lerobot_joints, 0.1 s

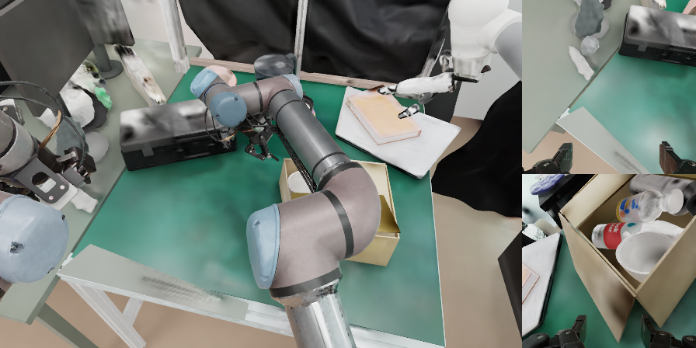R joints 110 -30 35 -76 -128 -13, 748 -60 124, -2 -66 -75, -66 57 -48, 59. L joints 73 -117 112 -104 -81 142, 410 359 371, 35 5 -94, 37 -93 9, 87. Camera 0 -1 892, 65 0 -76, 0 -100 0
{"right_j1.pos": 110.1, "right_j2.pos": -30.0, "right_j3.pos": 34.6, "right_j4.pos": -75.7, "right_j5.pos": -127.6, "right_j6.pos": -13.4, "right_grip.pos": 68, "left_j1.pos": 72.9, "left_j2.pos": -117.4, "left_j3.pos": 112.4, "left_j4.pos": -104.4, "left_j5.pos": -81.3, "left_j6.pos": 142.2, "left_grip.pos": 100}

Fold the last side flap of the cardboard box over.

{"right_j1.pos": 109.4, "right_j2.pos": -30.5, "right_j3.pos": 37.6, "right_j4.pos": -79.2, "right_j5.pos": -127.9, "right_j6.pos": -14.4, "right_grip.pos": 68, "left_j1.pos": 72.9, "left_j2.pos": -117.4, "left_j3.pos": 112.4, "left_j4.pos": -104.4, "left_j5.pos": -81.3, "left_j6.pos": 142.2, "left_grip.pos": 100}
